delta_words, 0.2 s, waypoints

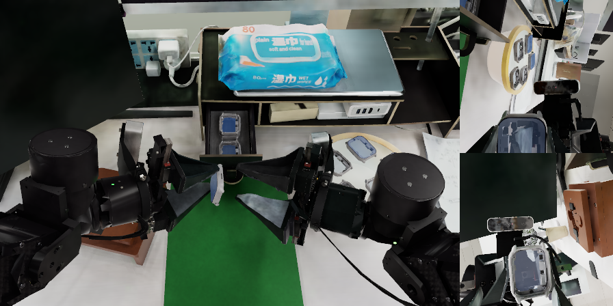R 19 428 266, -93 10 35, 2 97 -23, 48. L -29 436 278, 84 32 44, 27 -95 17, 36. Camera 604, 0 80 60, 100 0 0

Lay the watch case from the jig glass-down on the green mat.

R away 1 tipaway 0 open 1 L right 14 up 8 tipnear 1 ccw 3 tipright 12 close 11
